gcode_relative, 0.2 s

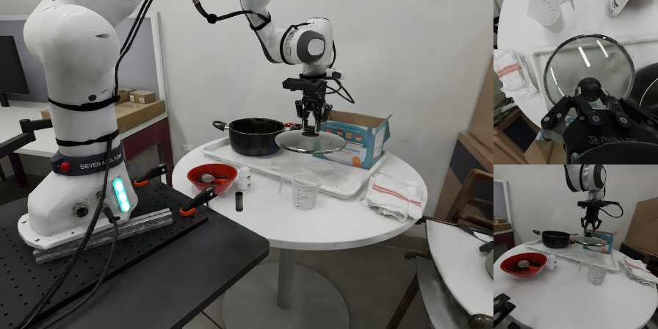R 686 -100 168, -3 -1 -100, 5 100 -1, 45. Camera -217 -611 482, 68 61 -40, 67 -74 0

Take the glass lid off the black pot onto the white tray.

G91 G1 X3.5 Y0.0 Z-29.3 A0.0 B0.0 C0.0 S5.6
